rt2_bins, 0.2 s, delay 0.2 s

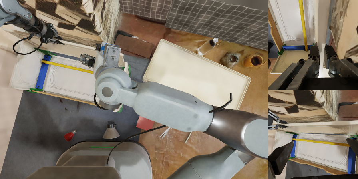R 498 -32 519, 51 36 -78, -5 -89 -45, 101. L 605 174 406, -5 -23 -97, 98 -22 0, 9. Camera 303 -199 1137, 9 2 -100, 0 -100 -2

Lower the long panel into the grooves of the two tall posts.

0 128 128 128 128 128 128 0 128 129 111 129 128 128 255
